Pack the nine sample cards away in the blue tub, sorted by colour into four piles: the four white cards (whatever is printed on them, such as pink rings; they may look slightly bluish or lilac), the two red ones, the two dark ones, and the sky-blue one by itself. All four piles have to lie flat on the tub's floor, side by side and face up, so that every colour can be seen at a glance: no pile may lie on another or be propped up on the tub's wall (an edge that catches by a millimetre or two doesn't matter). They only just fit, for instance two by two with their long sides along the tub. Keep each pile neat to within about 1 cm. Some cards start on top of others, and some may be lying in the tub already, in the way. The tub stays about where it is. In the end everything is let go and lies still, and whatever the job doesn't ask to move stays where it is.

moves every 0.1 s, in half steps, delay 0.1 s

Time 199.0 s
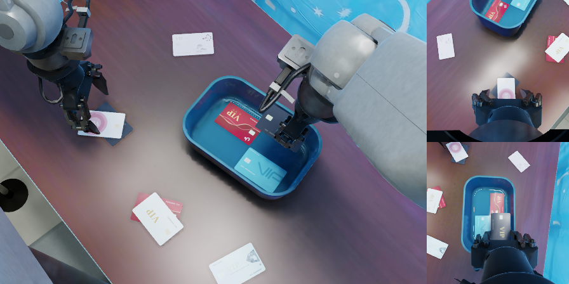C567 R535687333492598516560492580053e546549252 L448701348517599498488500401083e412554394

Le487504502
hold
hold
hold
R499514499 L500502500
R500526497501502499490 L500506500
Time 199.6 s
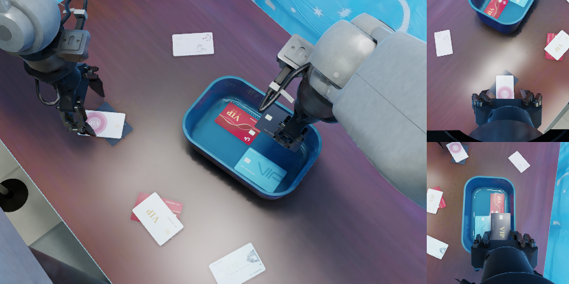C567 R534687333491598516560492580053e546550252 L447701348516599497488499401084e411555394

R500546494 L499512499
R499556492501502499490 L499516499
R501562493 L500516497500498500500
R498562493501502499490 L501516499
R500552497 L500516500
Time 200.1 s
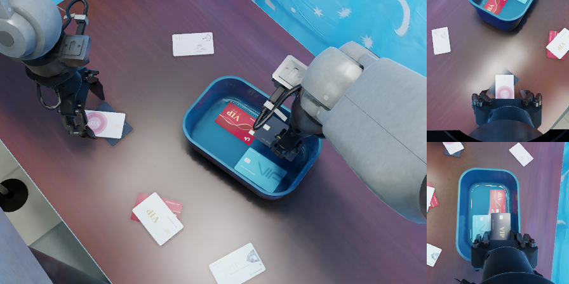C567 R535698333493598519561490578053e547557254 L446704348516599498488499401084e412558394

R497544495 L500516500500498497500
R500530500 L500514500
R503522500 L499512499
R503512500 L500510500
R503508500 L501510501
